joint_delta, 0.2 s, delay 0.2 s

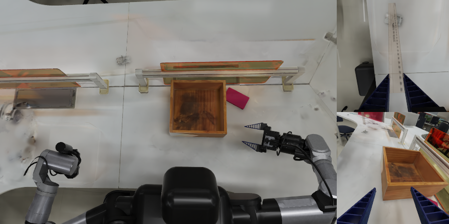R joints -20 -91 51 -81 2 -69 -53, 312 -302 233, 25 91 -34, 96 -17 24, 71. L joints 48 75 57 -131 83 96 -16, 166 487 268, 0 21 -98, 100 2 1, 27. Camera 139 -10 1406, 24 6 -97, 1 -100 -6

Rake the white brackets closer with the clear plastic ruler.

R500500500500500500500501 L482486491500501453554473
